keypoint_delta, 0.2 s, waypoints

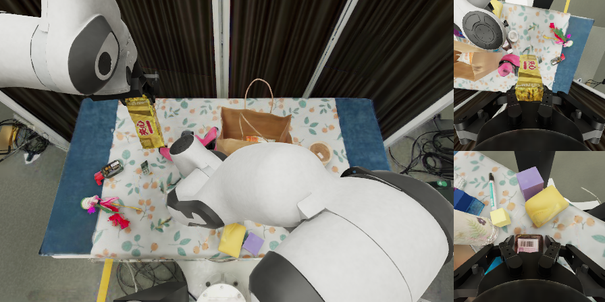R -15 857 160, 31 90 -29, -80 8 -60, 72. L -224 528 361, -4 100 5, -99 -3 -12, 49. Camera 883, -1 92 39, 100 1 0

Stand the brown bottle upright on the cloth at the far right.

R501502501495500497502499503 L500500500505500502496500501
